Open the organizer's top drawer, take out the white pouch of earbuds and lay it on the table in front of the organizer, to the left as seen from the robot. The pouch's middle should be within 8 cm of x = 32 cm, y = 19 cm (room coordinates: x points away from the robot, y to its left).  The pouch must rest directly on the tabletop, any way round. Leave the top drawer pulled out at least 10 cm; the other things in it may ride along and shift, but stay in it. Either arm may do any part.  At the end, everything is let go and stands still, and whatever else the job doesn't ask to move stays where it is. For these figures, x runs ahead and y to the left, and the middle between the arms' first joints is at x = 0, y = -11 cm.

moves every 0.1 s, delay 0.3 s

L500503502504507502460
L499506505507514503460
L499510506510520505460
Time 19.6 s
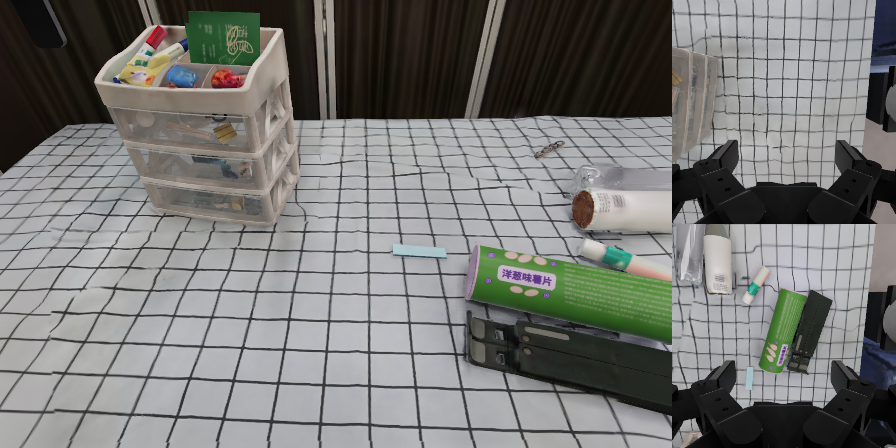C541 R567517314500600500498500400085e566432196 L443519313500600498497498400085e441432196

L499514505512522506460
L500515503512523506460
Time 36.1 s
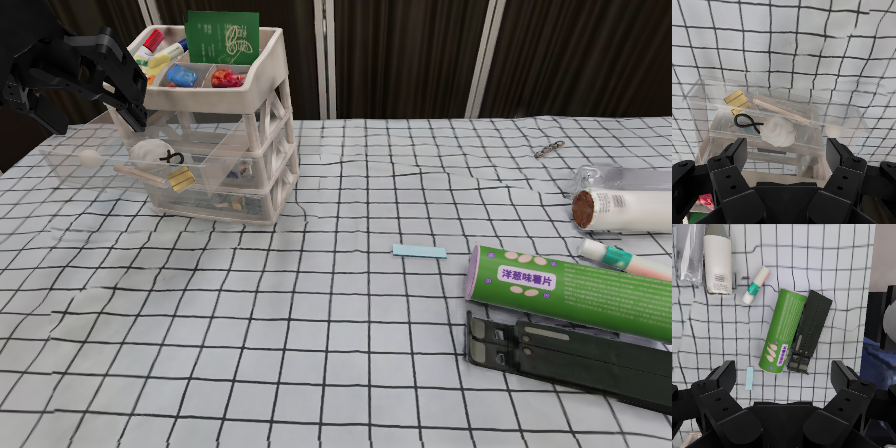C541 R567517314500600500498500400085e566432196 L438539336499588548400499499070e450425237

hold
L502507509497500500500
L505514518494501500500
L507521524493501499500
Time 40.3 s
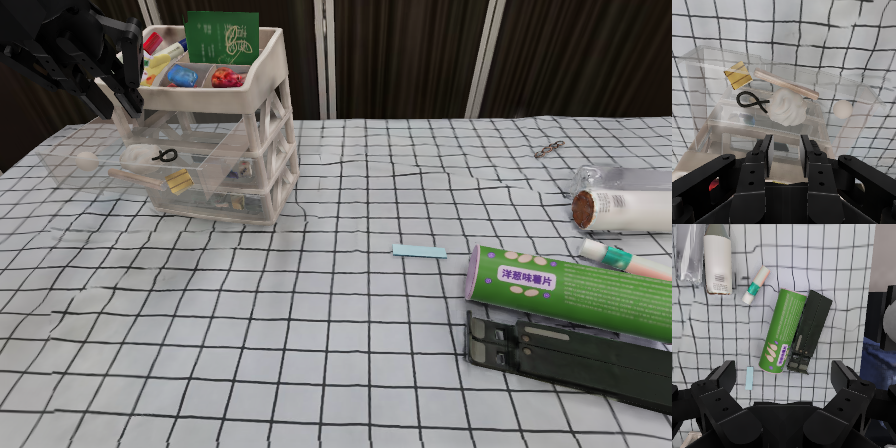C541 R567517314500600500498500400085e566432196 L439538344500592540400500499025e453427250

L501500497
L500500496
L500501496
L500502497
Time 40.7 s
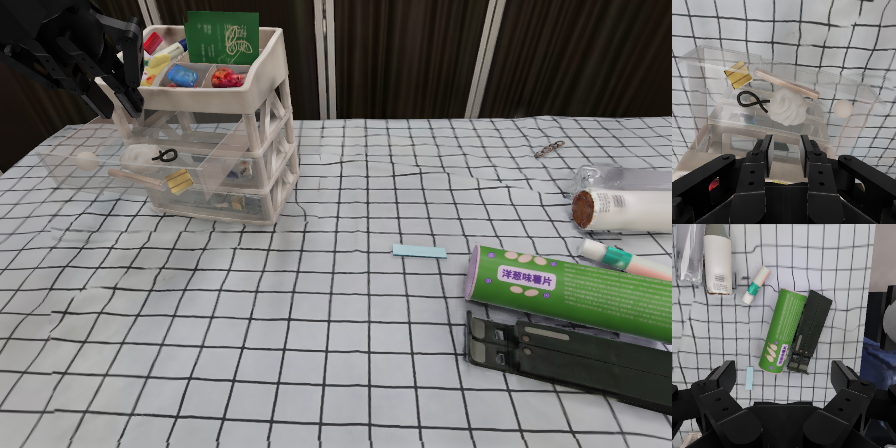C541 R567517314500600500498500400085e566432196 L439538344500592540400500500025e453427249

L500502497
L500502498
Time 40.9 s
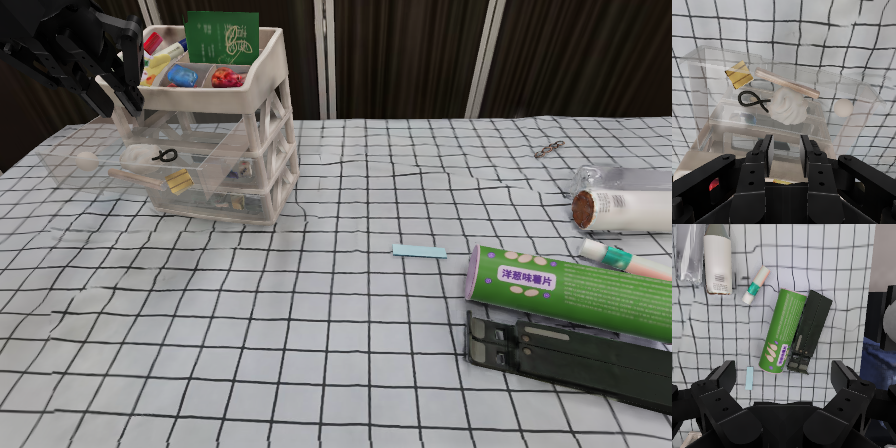C541 R567517314500600500498500400085e566432196 L439537344500592540400500500025e453427249

L500502498
L500502498
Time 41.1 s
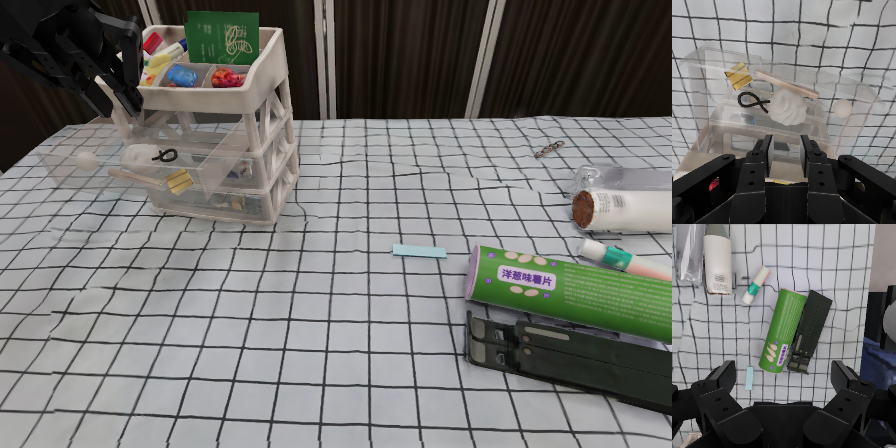C541 R567517314500600500498500400085e566432196 L439537344499592540400499500025e454427249

L500502498
L500502498
L500502498
L500502498
L500502498
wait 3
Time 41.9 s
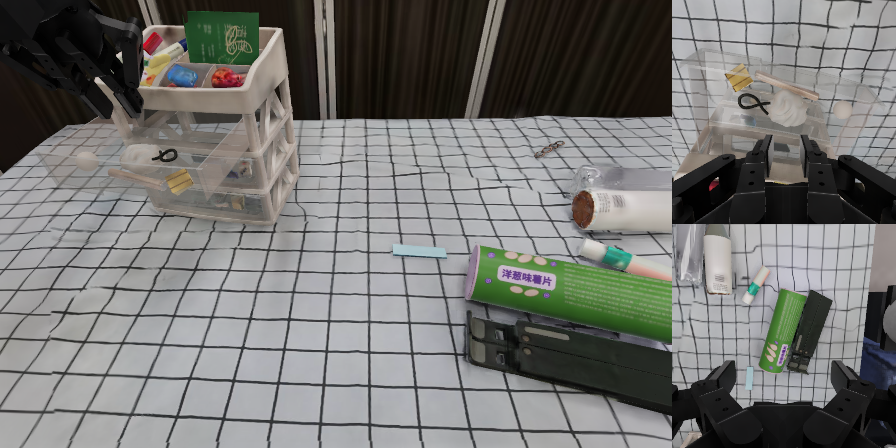C541 R567517314500600500498500400085e566432196 L439538343499592540400499500025e454427249

hold
L499506501498499500540
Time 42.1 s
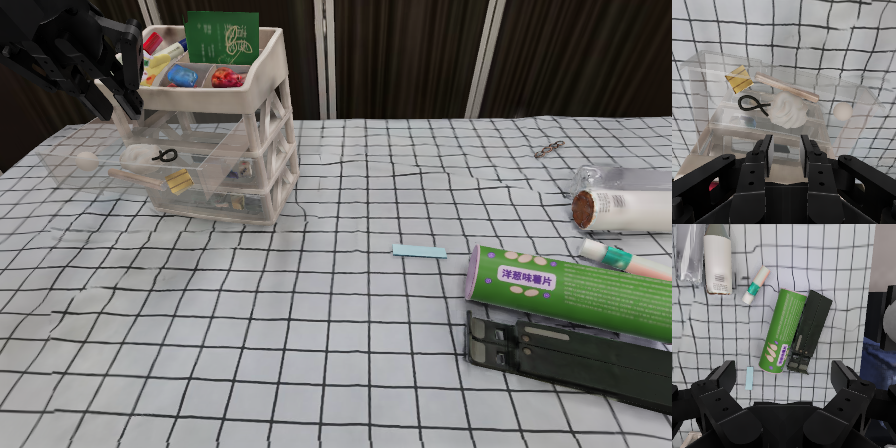C541 R567517314500600500498500400085e566432196 L439538343499592539400499500025e454427249

L499513500496499500540
L498518500494498500540
L496519501494498499533
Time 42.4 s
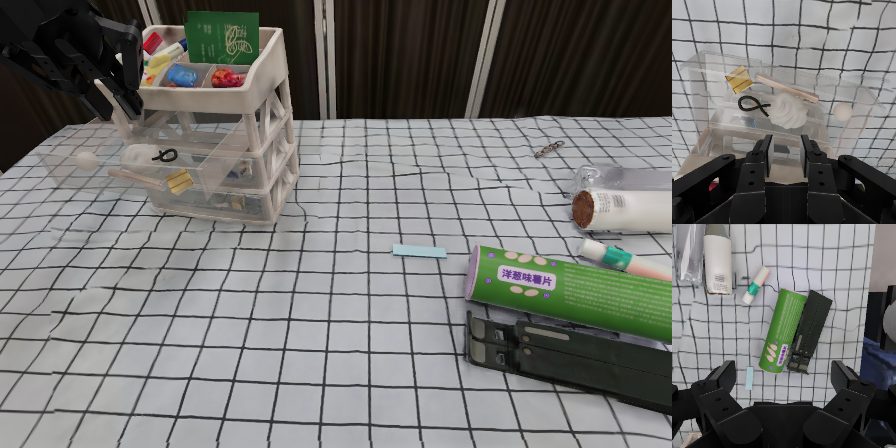C541 R567517314500600500498500400085e566432196 L440538343499592539400499500028e454427249

L496517505495498499524e506508525
L495515507495497499514e509510525
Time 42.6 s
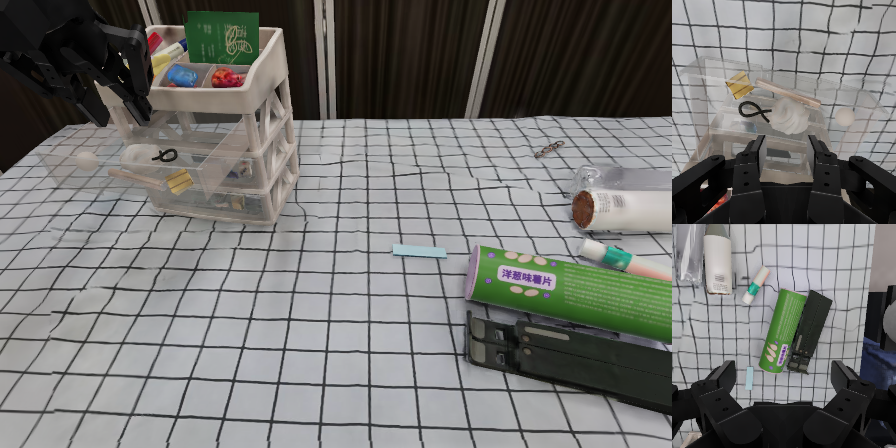C541 R567517314500600500498500400085e566432196 L440542341499593536400499500047e454428252

L495514509497498499505
L495515509
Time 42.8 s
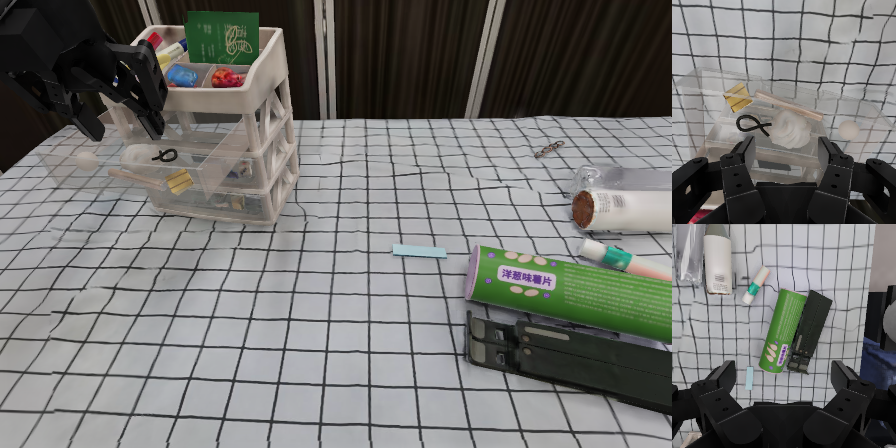C541 R567517314500600500498500400085e566432196 L440545341499594533400499500066e455429255

L497513509
L498511509
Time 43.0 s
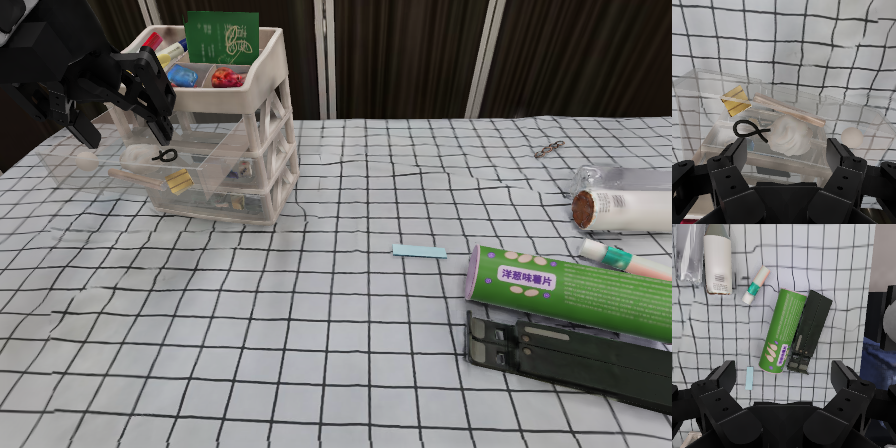C541 R567517314500600500498500400085e566432196 L439549342500595531400500498071e456430258

L498509509
L498508510
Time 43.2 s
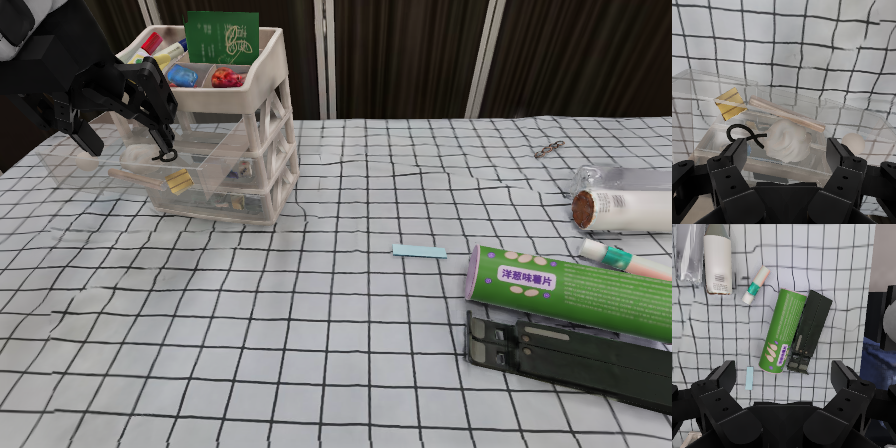C541 R567517314500600500498500400085e566432196 L439550342500595530400501498071e456430260

L497508511
L496509511
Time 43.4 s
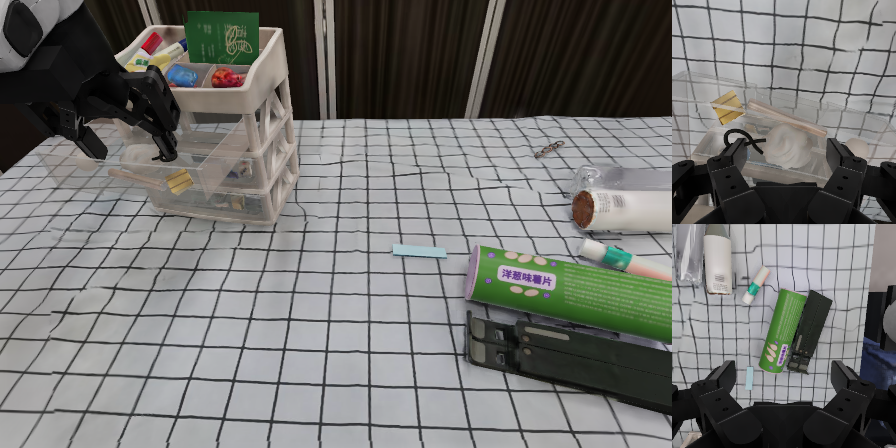C541 R567517314500600500498500400085e566432196 L439552342500596529400501498071e456431261

L496506510
L496504509
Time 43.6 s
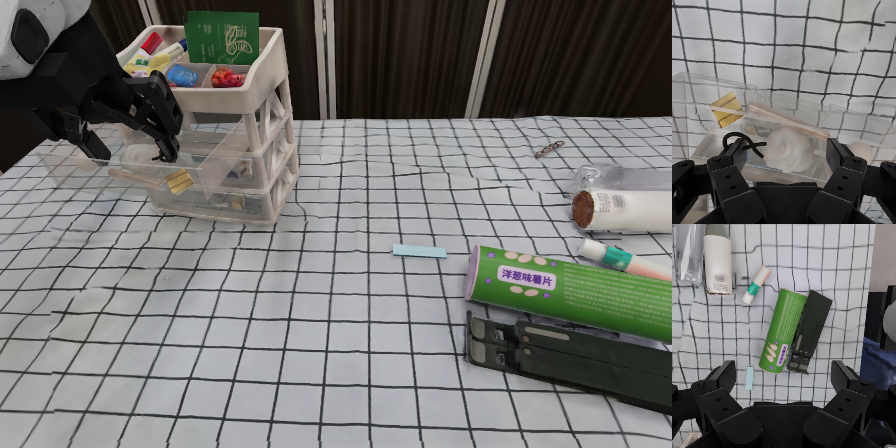C541 R567517314500600500498500400085e566432196 L440554342500596529400501498071e457432263

L497502509501500501460
L497501509501500501460
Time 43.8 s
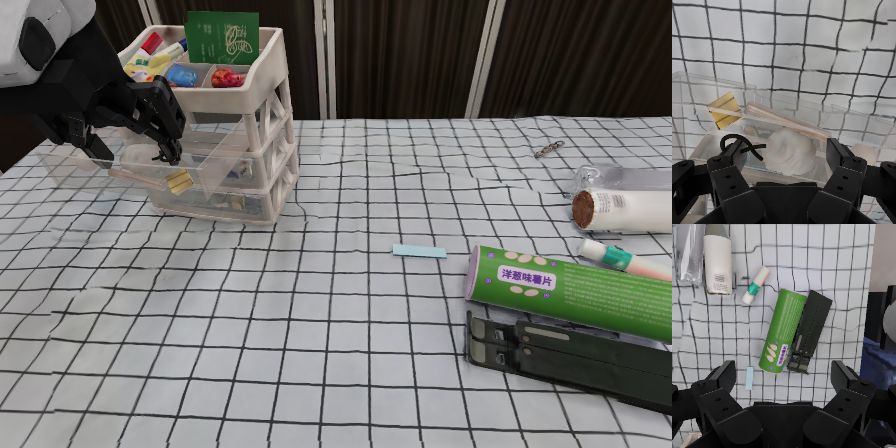C541 R567517314500600500498500400085e566432196 L439555343500596529400501498071e457432263

L498501508501500501460e496501504
L499502506500500501467e496501504
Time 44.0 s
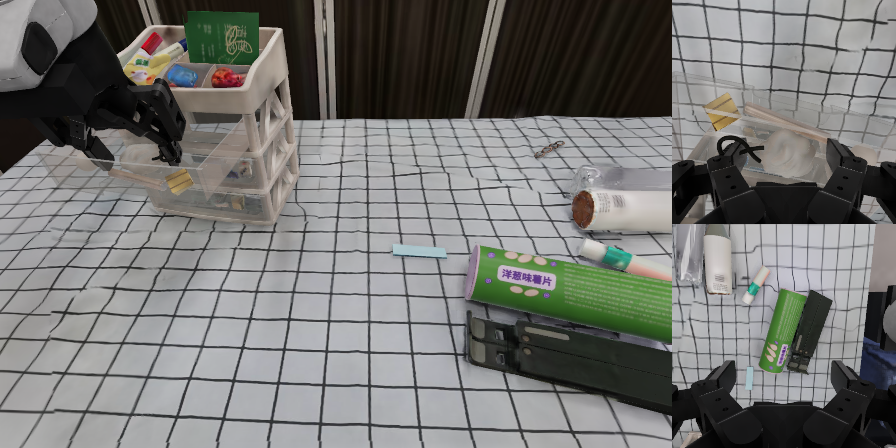C541 R567517314500600500498500400085e566432196 L439555343500596529400501498063e457432264

L500503504500500501476
L499503502500500501479
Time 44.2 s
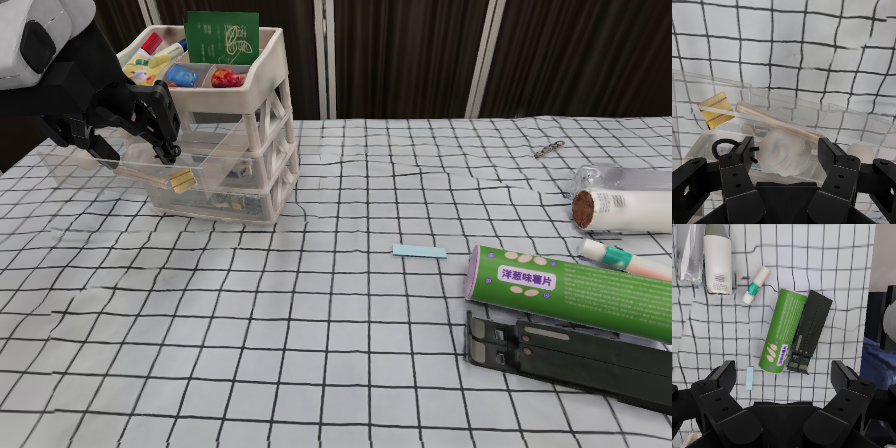C541 R567517314500600500498500400085e566432196 L439554344500595530400501498047e457432264

L498502502500499501479
L498502501500499501479
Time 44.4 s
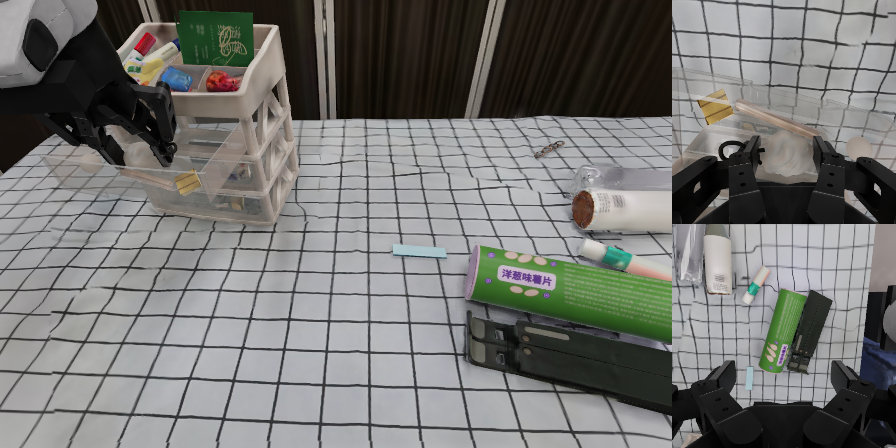C541 R567517314500600500498500400085e566432196 L439554344500595530400501499046e457432265

L498502501
L498502501
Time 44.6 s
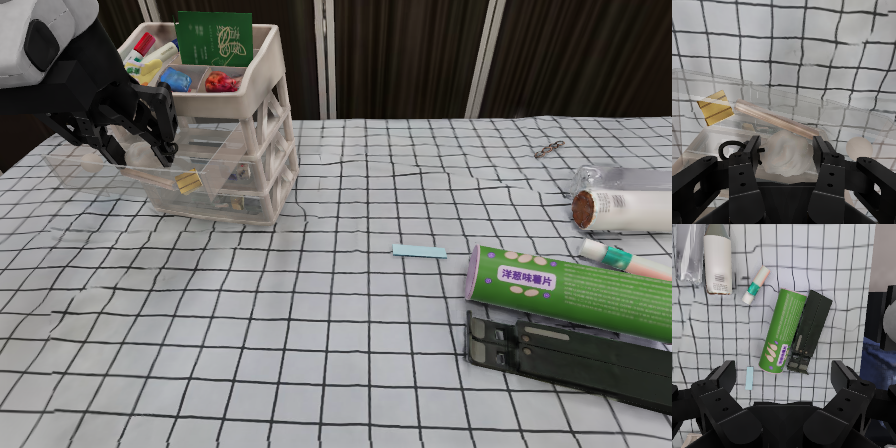C541 R567517314500600500498500400085e566432196 L439554345500595530400501499046e456433265

L498502501
L498502501
L498502501
L498502501
L498502501
L498502501
L498502501
L498502501
L498502501
L498502501
L498500499
L498498498
L497497497
L498495496
L497493494
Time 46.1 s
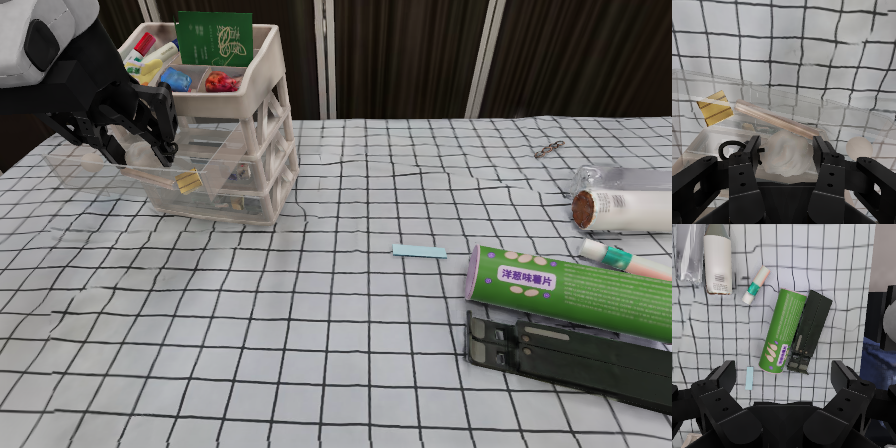C541 R567517314500600500498500400085e566432196 L439554344500596529400500499046e456432265

L497492493
L498493490
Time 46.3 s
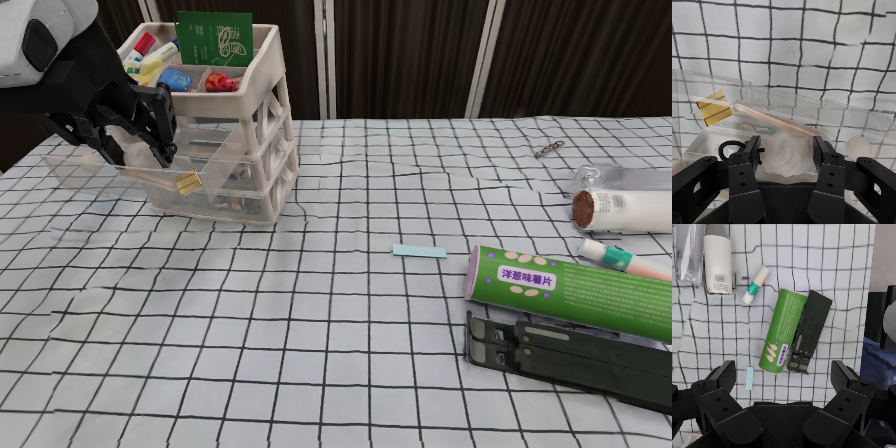C541 R567517314500600500498500400085e566432196 L439554344500596529400500500046e456432264

L498493487
L499493486
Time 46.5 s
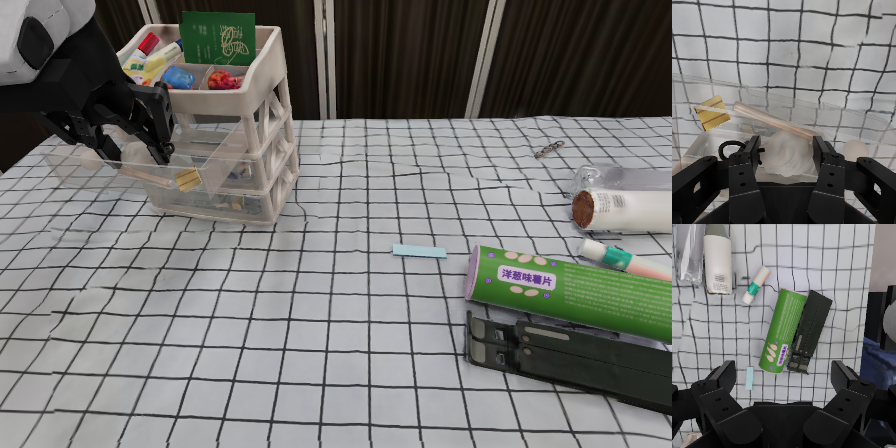C541 R567517314500600500498500400085e566432196 L438553343499596529400499500046e456432263

L500493487
L501493491502498498490
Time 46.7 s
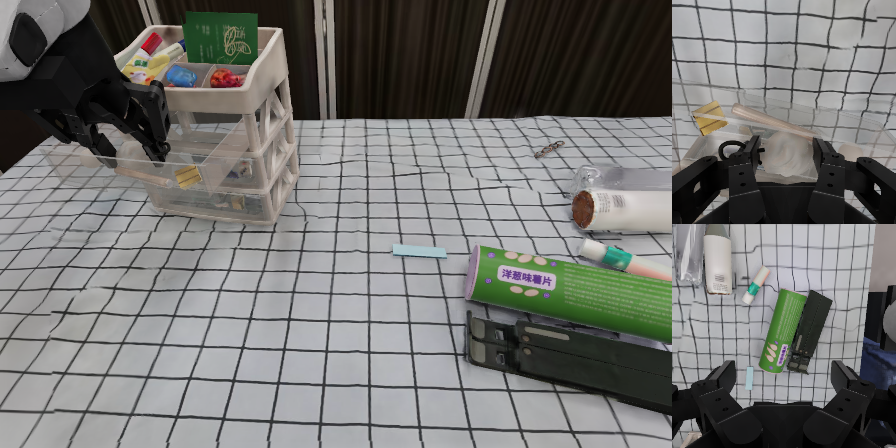C541 R567517314500600500498500400085e566432196 L437553342498596529400498499046e456431262

L502492495502498498490e491494487
L502485500503499498490e495494486
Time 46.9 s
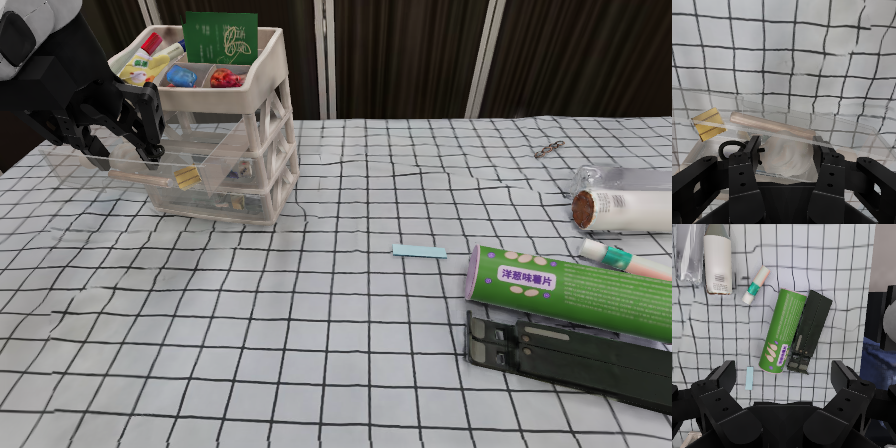C541 R567517314500600500498500400085e566432196 L437552340497596528400497499046e456431261

L502477502503499498490
L504465503506499498490
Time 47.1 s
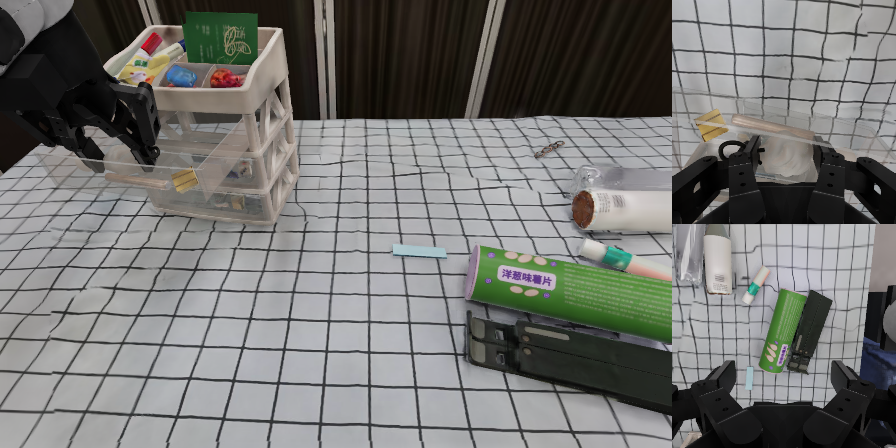C541 R567517314500600500498500400085e566432196 L437552338498596528400498499046e455430259

L505456503509499498490
L505465502507500498490e502493471
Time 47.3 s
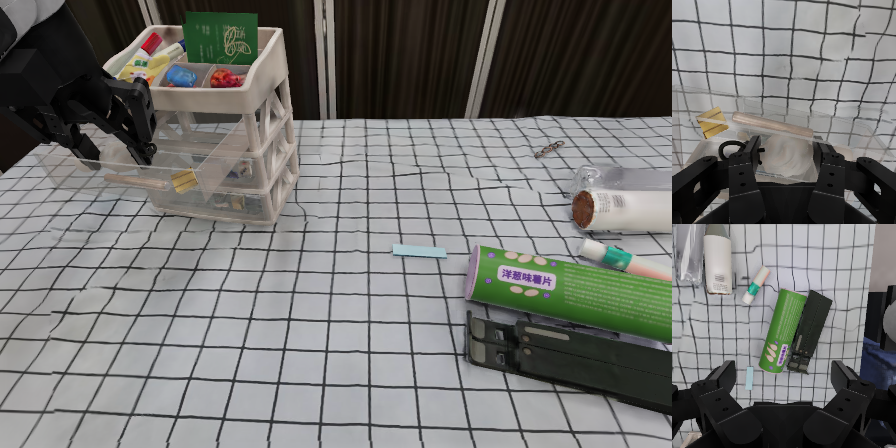C541 R567517314500600500498500400085e566432196 L436548338497595530400497498046e456429256

L505478500505500497490e501495480
L503490499502499498490
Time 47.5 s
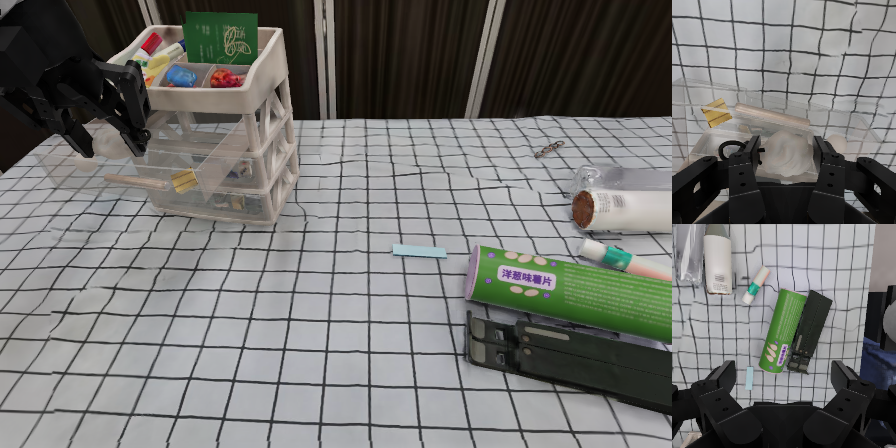C541 R567517314500600500498500400085e566432196 L436542339497594534400498498046e456428252

L500498497
L499501497
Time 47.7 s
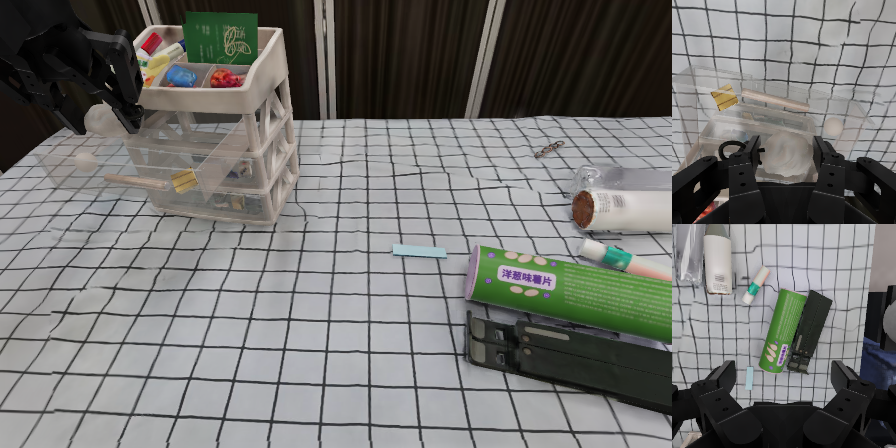C541 R567517314500600500498500400085e566432196 L438538340499593536400499498046e456427249

L500501498
hold
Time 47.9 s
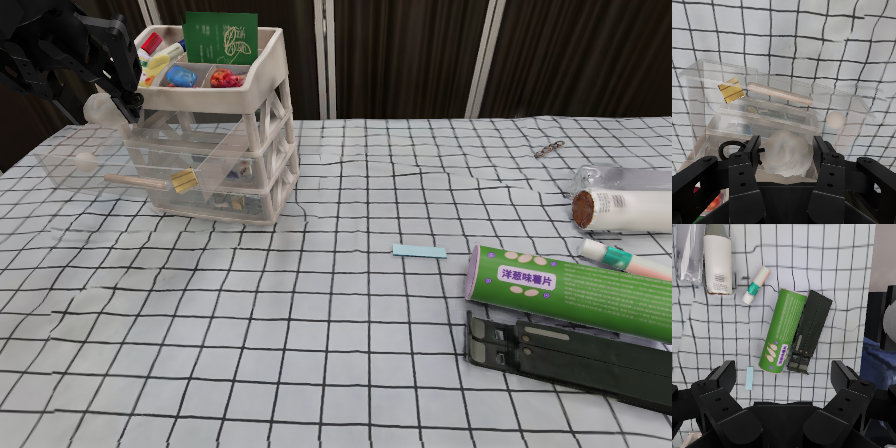C541 R567517314500600500498500400085e566432196 L437538340499593537400500498046e457427249

hold
hold
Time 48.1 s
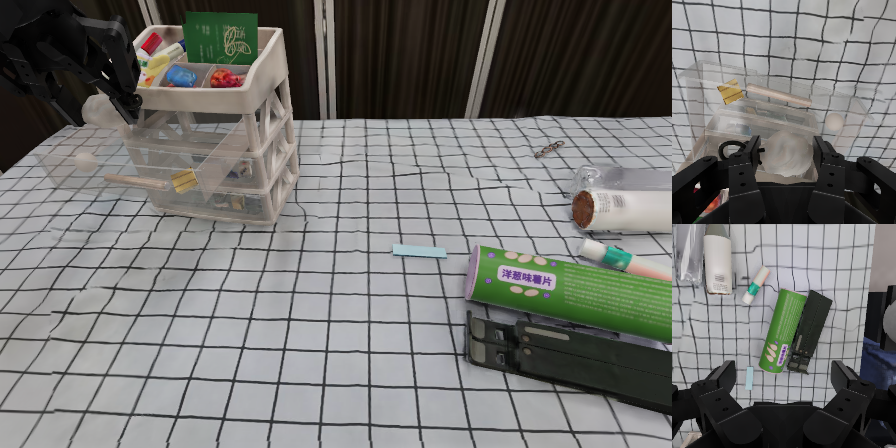C541 R567517314500600500498500400085e566432196 L437538339499593537400500498046e457427248

L497500486499502500490
L493500472498504500490
L489500460498505500490
L488502454497506500490
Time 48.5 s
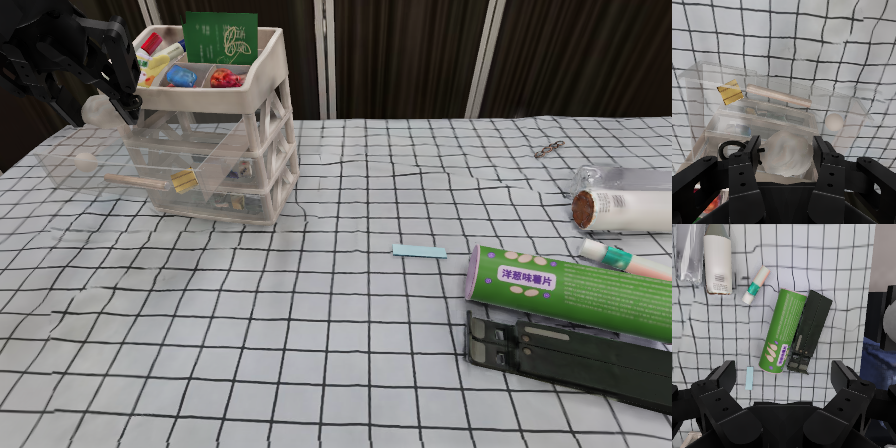C541 R567517314500600500498500400085e566432196 L437538339499593536400500498046e457427248

L487503451497506501490
L489515454496508502490
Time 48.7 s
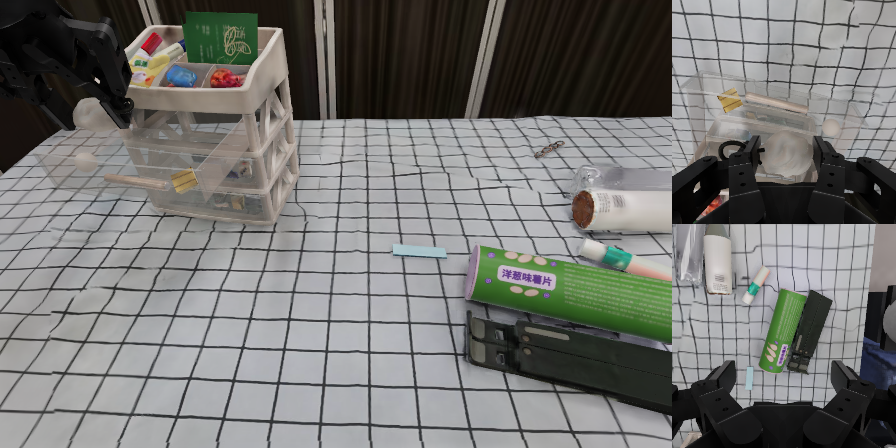C541 R567517314500600500498500400085e566432196 L435537332500593536400500501046e456426243

L491526459495509502490
L491534464495510502490
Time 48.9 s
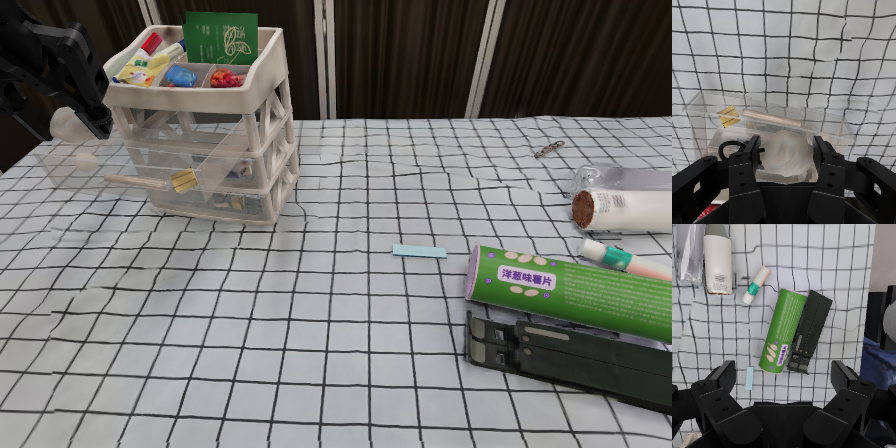C541 R567517314500600500498500400085e566432196 L433538325502594534400501504046e453425238

L491543476496509503490
L492550486496509503490
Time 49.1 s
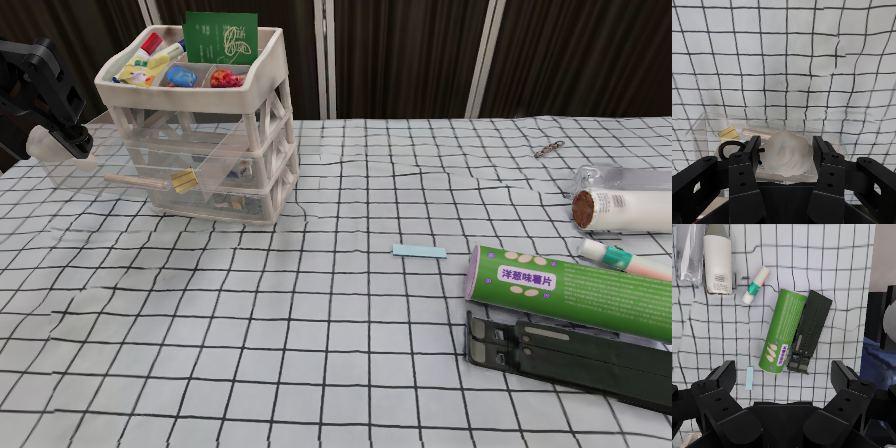C541 R567517314500600500498500400085e566432196 L433540320503594533400501507046e452425236

L496555494496509501490
L499545498496507500490
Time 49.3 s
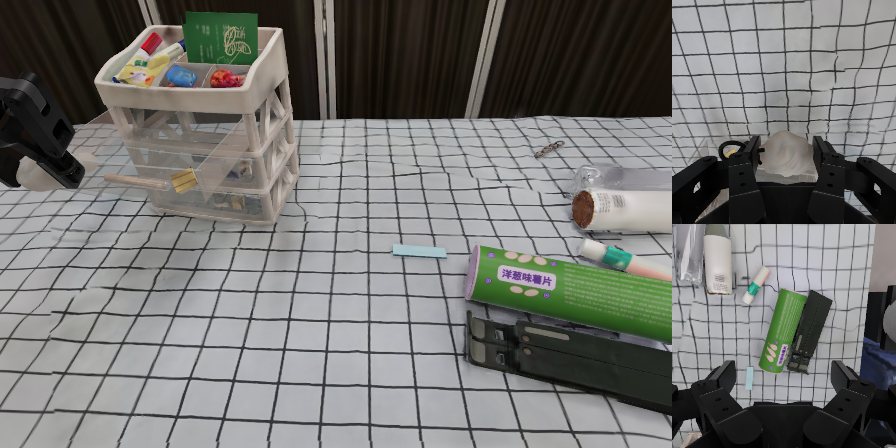C541 R567517314500600500498500400085e566432196 L431544316503595531401500512046e451425236

L499547500496507499490
L498549501496508500490
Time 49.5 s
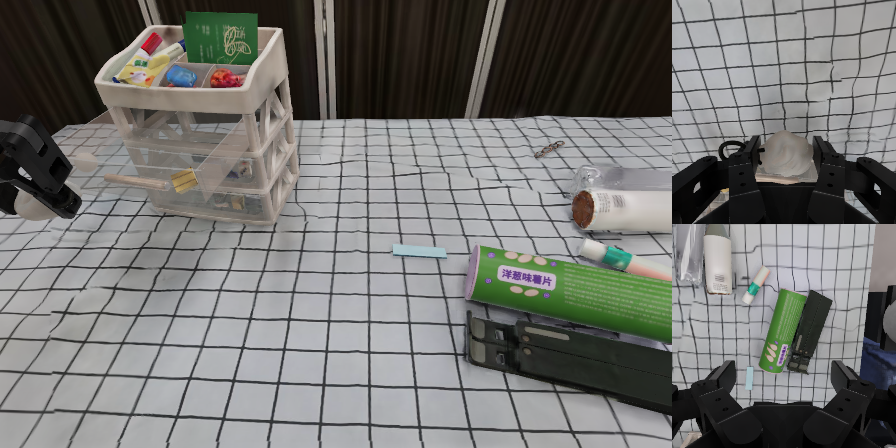C541 R567517314500600500498500400085e566432196 L431550314502595530401498515046e448425238

L497554500496509500490
L499546500496508500490
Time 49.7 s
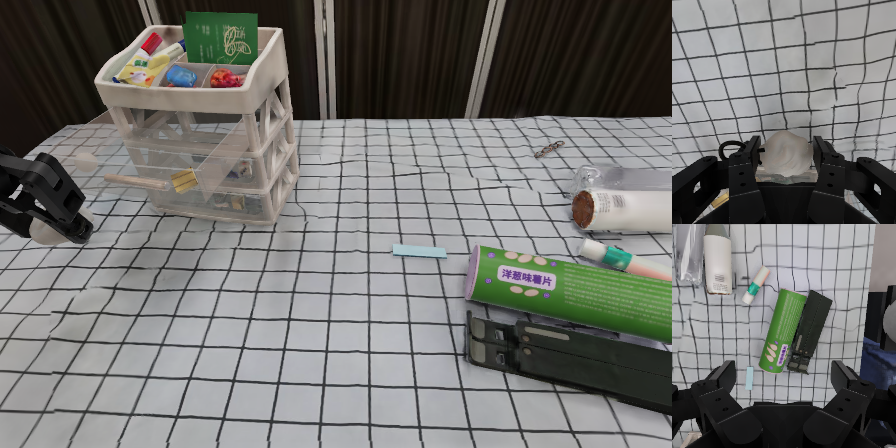C541 R567517314500600500498500400085e566432196 L431556313504596528402499518046e444425242

L500548500496508499490
L500550501496508499490
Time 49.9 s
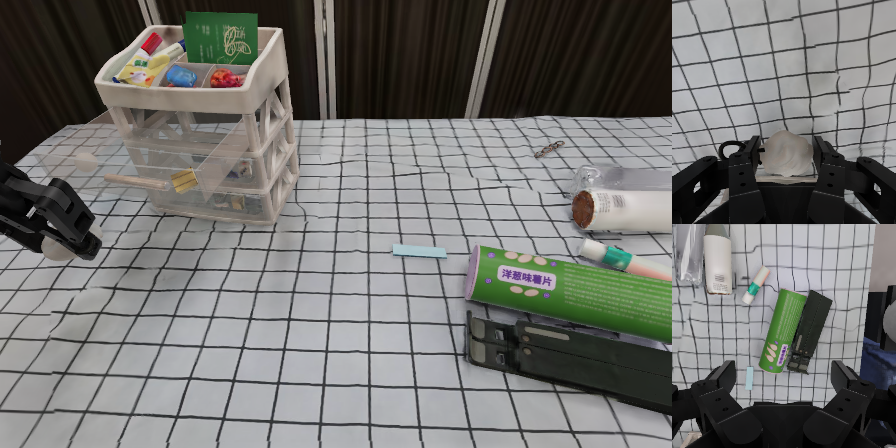C541 R567517314500600500498500400085e566432196 L430563313504596526402498522046e439426247

L500547504497508499490
L501547506497506499490
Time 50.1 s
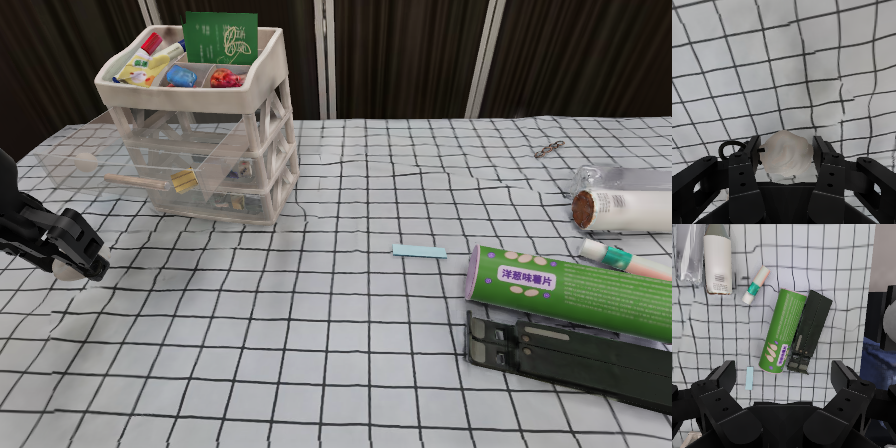C541 R567517314500600500498500400085e566432196 L430569311504597524403498525046e434427251

L501546508497505498490
L501542509498503498490
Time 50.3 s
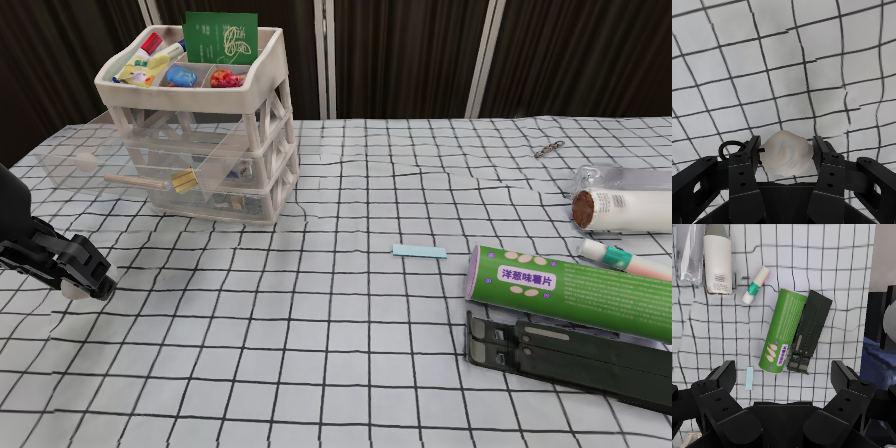C541 R567517314500600500498500400085e566432196 L430574311504597523404498528046e431428254

L501538509
L500529509
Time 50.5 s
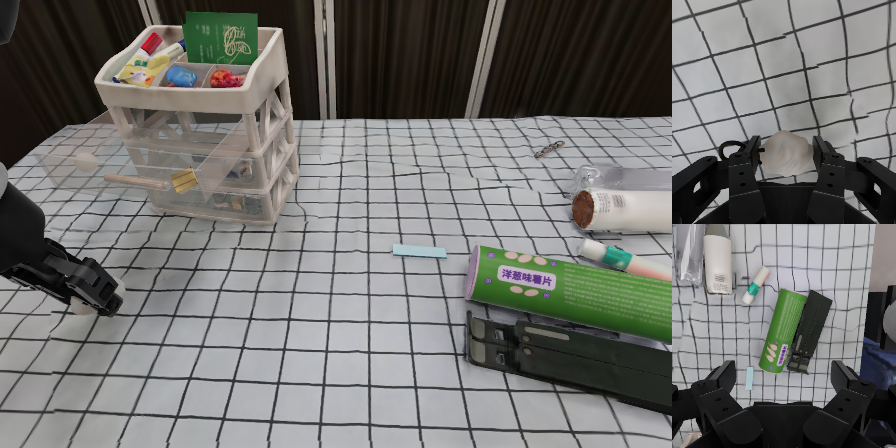C541 R567517314500600500498500400085e566432196 L430579310505598521405498531046e427430259

L500521508
L499514509500500499524e485509511
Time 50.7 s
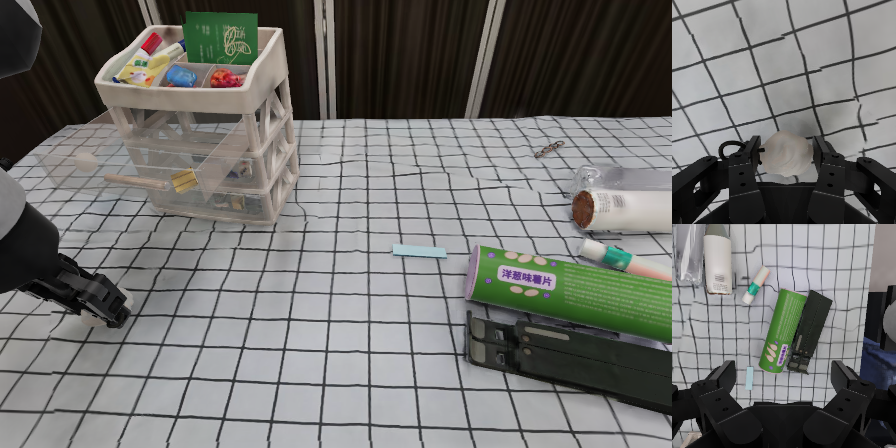C541 R567517314500600500498500400085e566432196 L430585310506598520405499533046e424433264

L499510509501500500524e489507507
L498508509501500500524
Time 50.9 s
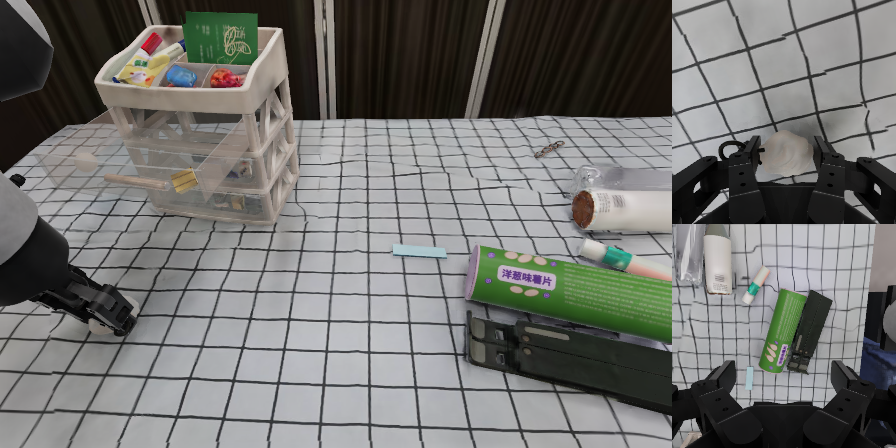C541 R567517314500600500498500400085e566432196 L430586310507598520405500533046e422434265

L497508505501500500516
L498508503500500500507
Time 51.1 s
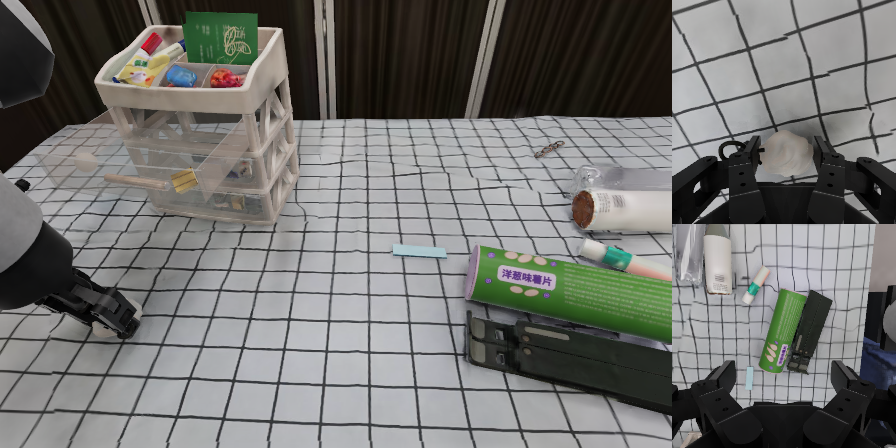C541 R567517314500600500498500400085e566432196 L431587311507598520405500532054e422434266

L499509502
L499509502
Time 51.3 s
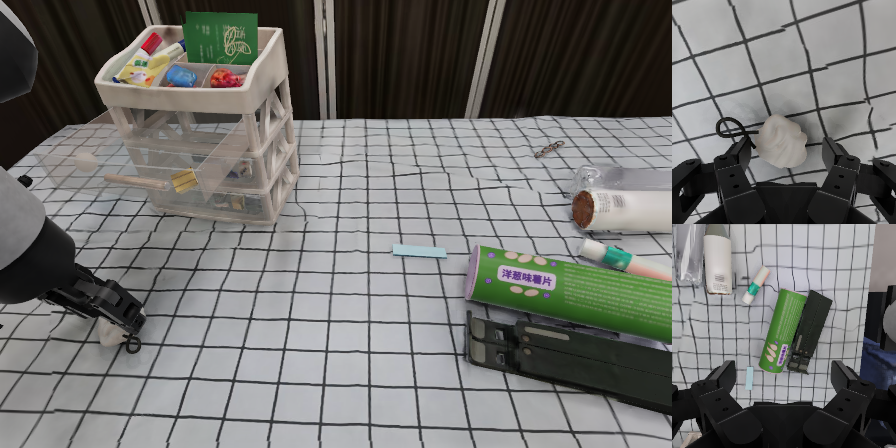C541 R567517314500600500498500400085e566432196 L430587312507598520405500532070e421434266

L499509502
L500509502
